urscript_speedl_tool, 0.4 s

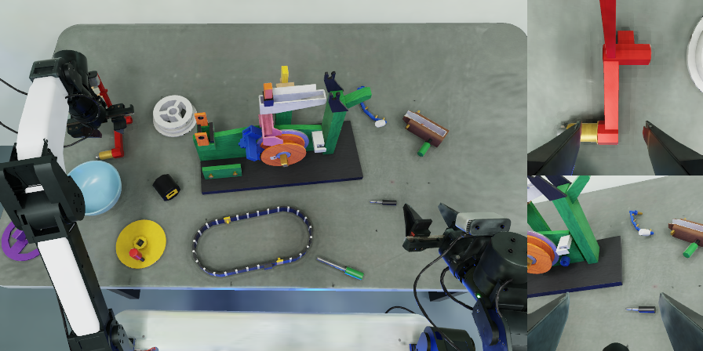R 279 648 237, -23 45 87, 96 27 11, 69. L -373 784 484, 5 99 13, 98 -8 18, 50. Camera 851, -1 90 43, 100 1 0

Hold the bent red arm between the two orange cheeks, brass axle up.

speedl(in_tool([0.000, 0.000, 0.000, 0.00, 0.00, 0.00]), a=5) # right
rq_move(54) # right
speedl(in_tool([-0.003, -0.001, 0.038, -0.03, 0.00, 0.02]), a=5) # left
rq_move(158) # left
